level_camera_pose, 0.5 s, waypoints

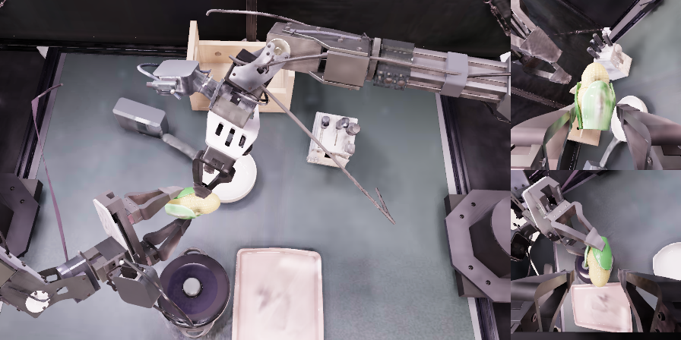R -59 581 264, -46 81 -37, 16 49 86, 53. L -99 636 245, 73 21 64, 20 84 -51, 44. Camera 823, 2 90 43, 100 -2 0
R485645316454581463516549586053 L475659311573521564520584449044

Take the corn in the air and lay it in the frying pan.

R485645316454581463516549586054 L476658311574520564521583449034
